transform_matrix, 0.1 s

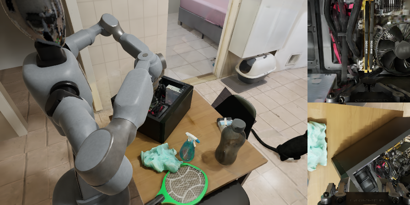R 338 -171 367, 16 37 -91, -6 93 37, 48. L 544 185 89, 12 8 -99, -54 84 0, 0. Camera 73 -798 973, 31 68 -66, 91 -42 0
right matrix: -0.985 -0.057 0.162 0.338 0.008 0.928 0.372 -0.171 -0.171 0.367 -0.914 0.367; gripper: 0.048
left matrix: -0.834 -0.538 0.123 0.544 -0.532 0.843 0.081 0.185 -0.147 0.002 -0.989 0.089; gripper: 0.000

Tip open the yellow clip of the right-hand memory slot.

right matrix: -0.985 -0.057 0.162 0.338 0.008 0.928 0.372 -0.171 -0.172 0.368 -0.914 0.367; gripper: 0.047
left matrix: -0.835 -0.537 0.122 0.545 -0.531 0.844 0.080 0.185 -0.146 0.002 -0.989 0.084
